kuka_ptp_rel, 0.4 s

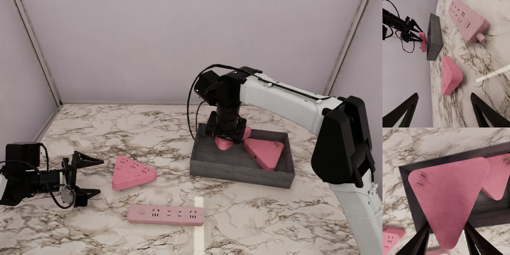R joints 42 131 125 -73 14 60, 396 -109 120, 31 -6 -95, -33 -94 -5, 58. L joints -4 84 21 24 53 108, 283 252 75, 43 -83 -37, -39 20 -90, 91. Camera -168 -8 632, 77 0 -64, 1 -100 1

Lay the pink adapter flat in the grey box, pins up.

R: PTP_REL {A1 -0.06, A2 -0.05, A3 -0.09, A4 0.05, A5 -0.07, A6 -0.09}
R: GRIP(17.4)
L: PTP_REL {A1 -0.16, A2 -0.03, A3 -0.09, A4 0.19, A5 -0.11, A6 -0.17}
L: GRIP(91.9)
